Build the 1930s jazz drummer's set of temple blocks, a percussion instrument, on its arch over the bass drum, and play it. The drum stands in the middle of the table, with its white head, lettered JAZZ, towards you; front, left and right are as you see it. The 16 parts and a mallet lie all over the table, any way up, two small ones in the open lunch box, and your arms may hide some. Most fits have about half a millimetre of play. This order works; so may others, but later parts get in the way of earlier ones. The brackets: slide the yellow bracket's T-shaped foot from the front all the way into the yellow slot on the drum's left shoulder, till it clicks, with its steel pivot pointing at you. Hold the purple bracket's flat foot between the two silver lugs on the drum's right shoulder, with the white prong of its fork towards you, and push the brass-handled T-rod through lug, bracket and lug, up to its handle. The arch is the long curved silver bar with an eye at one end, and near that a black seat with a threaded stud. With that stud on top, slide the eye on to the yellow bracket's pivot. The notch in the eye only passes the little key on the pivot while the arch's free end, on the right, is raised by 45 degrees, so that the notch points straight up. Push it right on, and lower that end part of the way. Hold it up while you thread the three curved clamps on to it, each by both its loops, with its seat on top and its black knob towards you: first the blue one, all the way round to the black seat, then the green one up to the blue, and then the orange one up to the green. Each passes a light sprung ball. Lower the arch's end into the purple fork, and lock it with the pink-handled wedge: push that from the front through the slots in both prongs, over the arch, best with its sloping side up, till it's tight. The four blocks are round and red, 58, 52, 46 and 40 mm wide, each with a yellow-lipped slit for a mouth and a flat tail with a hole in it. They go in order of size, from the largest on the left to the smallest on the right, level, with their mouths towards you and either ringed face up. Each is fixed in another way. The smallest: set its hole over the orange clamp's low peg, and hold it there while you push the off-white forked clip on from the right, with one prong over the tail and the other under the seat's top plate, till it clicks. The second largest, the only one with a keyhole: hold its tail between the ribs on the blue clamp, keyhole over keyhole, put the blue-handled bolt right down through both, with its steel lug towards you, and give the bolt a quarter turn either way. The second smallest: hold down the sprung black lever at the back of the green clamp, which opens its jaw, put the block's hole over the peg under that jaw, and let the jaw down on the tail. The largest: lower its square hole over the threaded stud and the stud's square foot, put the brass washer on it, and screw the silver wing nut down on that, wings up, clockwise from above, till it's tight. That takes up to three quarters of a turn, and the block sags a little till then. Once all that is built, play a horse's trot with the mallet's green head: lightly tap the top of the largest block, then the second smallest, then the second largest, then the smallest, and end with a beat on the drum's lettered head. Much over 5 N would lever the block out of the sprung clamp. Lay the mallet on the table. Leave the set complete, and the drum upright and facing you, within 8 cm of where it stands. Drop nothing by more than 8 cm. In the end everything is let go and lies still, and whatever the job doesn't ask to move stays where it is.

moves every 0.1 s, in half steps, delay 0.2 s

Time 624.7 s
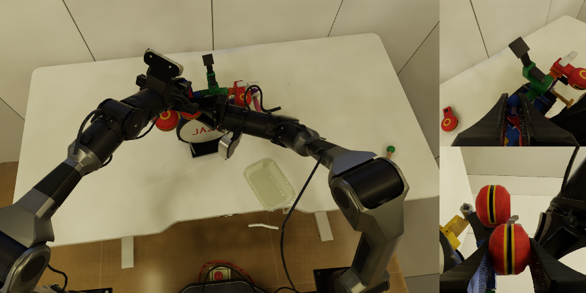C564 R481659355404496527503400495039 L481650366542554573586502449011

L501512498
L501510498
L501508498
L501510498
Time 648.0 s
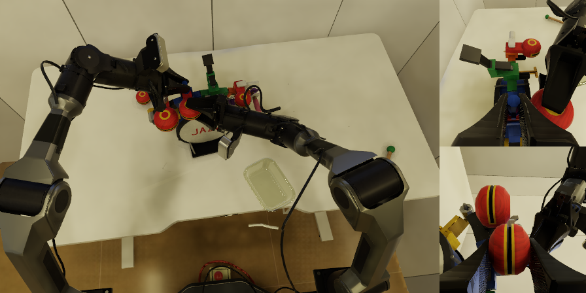C564 R481658355404496527503400495039 L482652366578559521522506403012

R500496500500498500519 L501500502499500498516
R500494500500498500515 L501500502500500500512
R498492499
R500490500 L499504502
R500490500 L499508502
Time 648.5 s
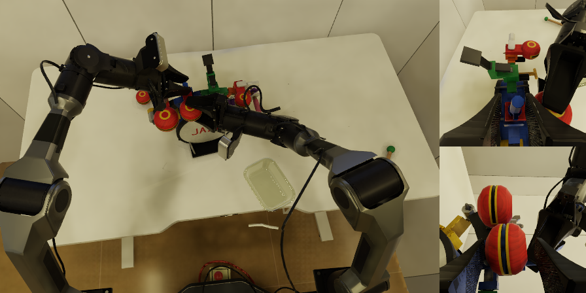C564 R481659355404497527502400496056 L483651366579558521522505403026

R500490500 L499508502
R500490500 L499506502
R500490500 L499506502
R500490500 L499508502
R500490500 L499508502
R500492500 L499508502
R500494500 L499506502
R500494500 L499506502
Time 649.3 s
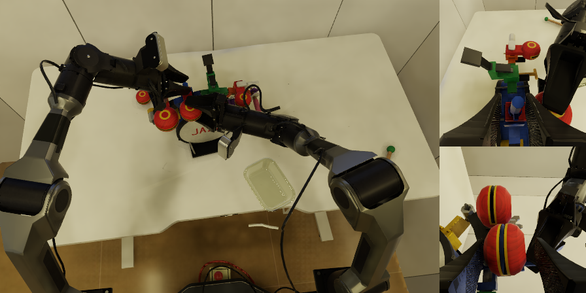C564 R480659355404497526502400495056 L483651366579558521522505403026

R501496498 L499506502
R501496498 L499506502
R501496498 L499506502
L500506500
R501496498
hold
hold
L501504498
L501504498
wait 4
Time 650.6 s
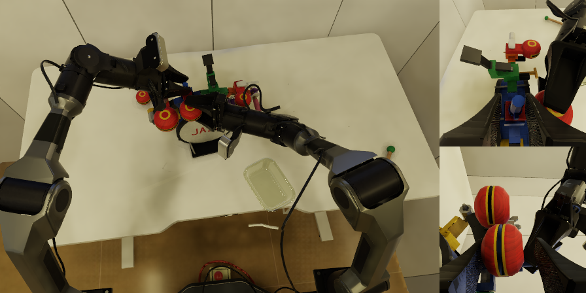C564 R480658355404496526503400495056 L483651366578559521522505403026

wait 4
R509502498 L490492497502498501500
R518506497 L481484494502496499500
R539508488501500498514 L463468491506492500529
R557512481501500498514 L448450493512486501529
R557494475495502503507 L447434518515480500516
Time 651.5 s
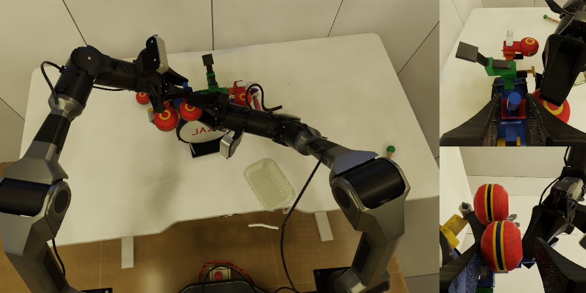C564 R483658355404496526503400495063 L481652364578559520523504403040

R548476470491504508500 L454428543513474499500
R532470474489504509500 L465438548510474501500
R524448467480506517500 L468426568511466499500
R523426465471510527500 L467418586509458496500
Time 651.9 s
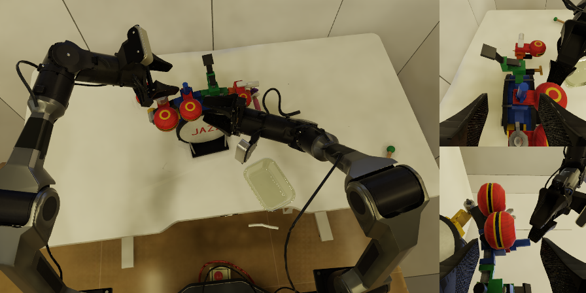C564 R491655351404494528505400497070 L474641367575558532533509406056

R525412457465512534500 L463406591511452491500
R526410453463512535500 L461402585512450487500
R526420451462510537500 L461404570514452481500
R528430452460508536500 L460404559514452479500
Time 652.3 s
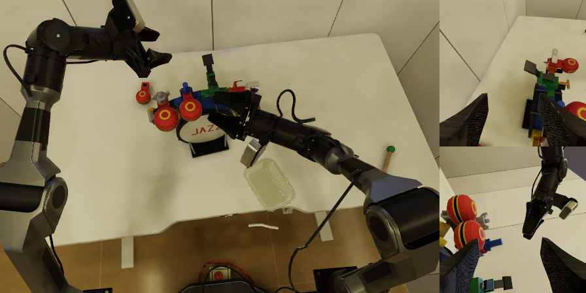C564 R496640344408483535522403510070 L469628381566555551554513417056

R532440453461506535500 L461438555508454479500
R535446452461504535500 L461470555501456482500
R523468469472502525500 L473492542499470487500
R521480477475502520500 L476520541496474491500
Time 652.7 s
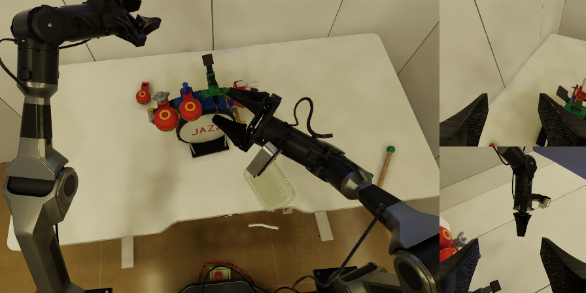C564 R501626336414471543542413526070 L463618389556547568574509433056

R521484479475502520500 L475540543493476494500
R522480473475500522500 L474552547489474495500
R516488482481500515500 L480528534495480496500
R509490490480500517500 L478534531495480496500
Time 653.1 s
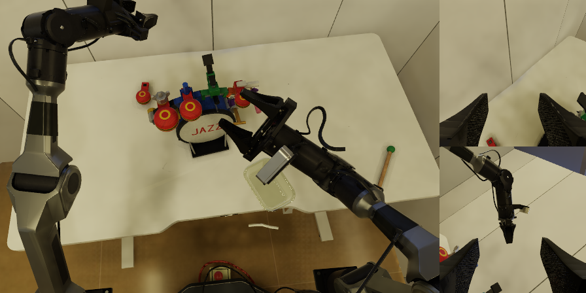C564 R505620331419465547553423535070 L459626396548551572583502444056

R505490497478500519500 L478544533494478498500
R504488499475498522500 L472556538492476498500
R503494503481498515500 L479534529497482497500
R502494507480498517500 L477542529496482499500
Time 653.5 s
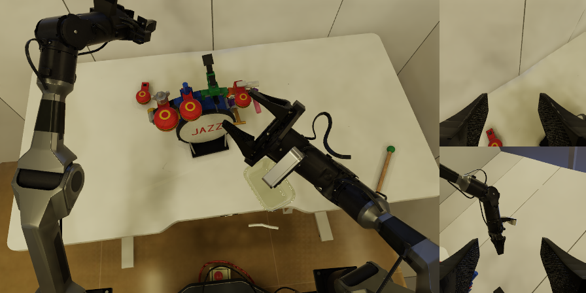C564 R507616329423460549561433541070 L456636400540556572588497453056

R500492508478498519500 L475552530494480500500
R497488510475496522500 L470566533492476500500
R498492508481498515500 L478550527496482501500
R498490508482498518500 L479552523496482501500
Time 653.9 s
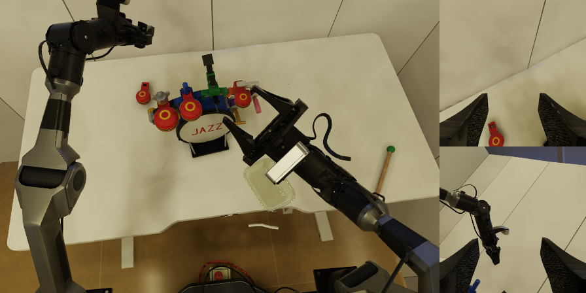C564 R507614330427457552567444548070 L452646403532561572593494463056

R497486510482498520500 L477554521498482501500
R497482510479496523500 L475564522496480501500
R497488510483496516500 L480546519498484501500
R497492512483496516500 L479544517499484502500
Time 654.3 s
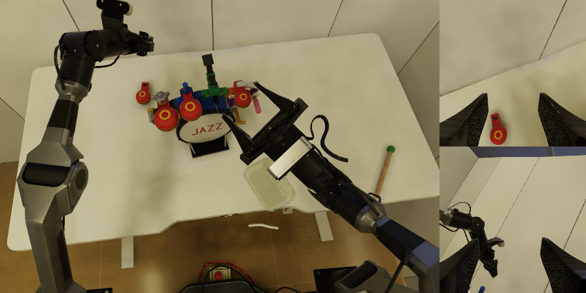C564 R508611331431453555572456553070 L448659405525566571596493473056

R495492511480496519500 L477554514499484504500
R494490513477494522500 L475568514497482503500
R494496513481496515500 L482546511499486504500
R494498513481496515500 L483548510501488504500
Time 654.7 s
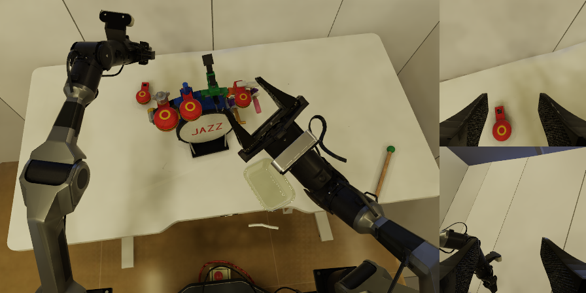C564 R508608331435450558575470558070 L445670406517570569598493482056

R492500514479496517500 L481554507501488504500
R492500514475494520500 L480566505499486504500
R492502514482496513500 L484546506501490502500
R492506514482494513500 L487548502501492502500
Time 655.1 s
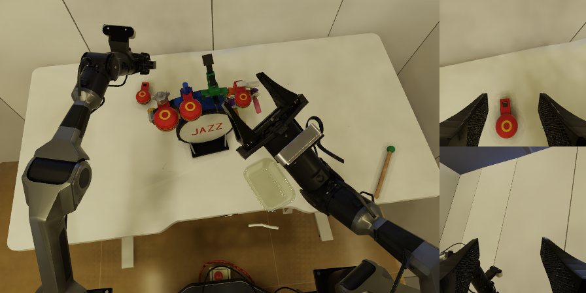C564 R509605332440448561577484562070 L442681405510574567599495490056

R490506514482494513500 L487548501501492504500
R488506511479494515500 L490548499501492504500
R488506511482496511500 L489542501501494504500
R488508511485496508500 L493532502
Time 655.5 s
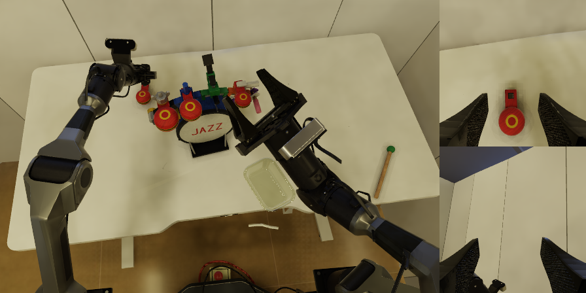C564 R509604333443448564576496565070 L439691404505576565600497496056

R488510511485496508500 L495524503504498501500
R488510511485494510500 L496516505
R488510511485494508500 L496512505504498501500
R487510509485496508500 L496510505
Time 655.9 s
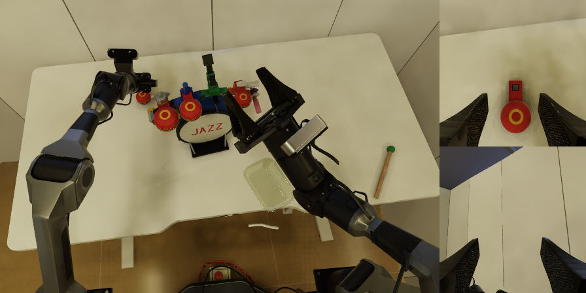C564 R509603334446448566575506566070 L438697402503577563600498498056

R487510509488496507500 L497508503
R487510509488496507500 L499508504504500501500
R487510509488496505500 L499508504
R488510507491496504500 L500502506
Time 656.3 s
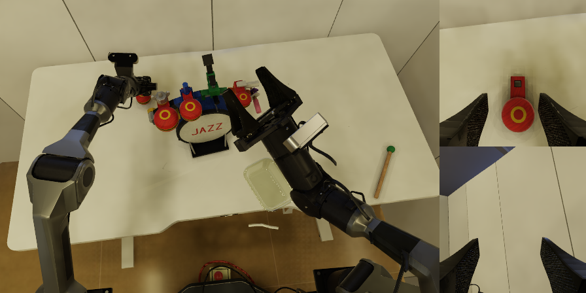C564 R510603335449448568574514566070 L438700401502578563600498499056

R486512506492496500500 L500498508
R486512506494498498500 L502494509
R486512506495498496500 L502494509
R486512506495498496500 L502492509
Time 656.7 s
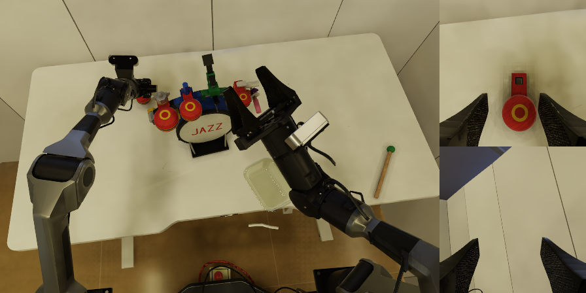C564 R510603335449448569573518567070 L437702401502578563600498500056

R486512506495498496500 L502492509
R486512506 L502492509
R486512506 L502492509
R486512504 L502492509
R486512504 L502492509
R488510505 L502492509
R491508504 L502494509
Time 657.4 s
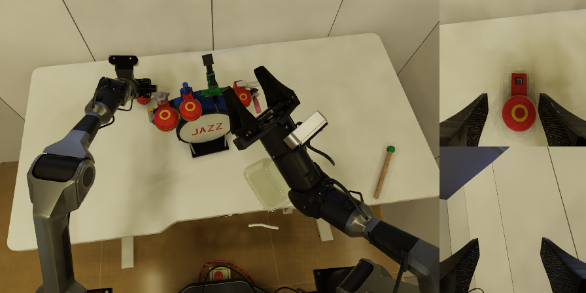C564 R509603335449449569572518567070 L437701401502578563600498500056

R493508504 L500496506
R493508504 L501496504
R493508504 L499496502
R493508504 L501496502
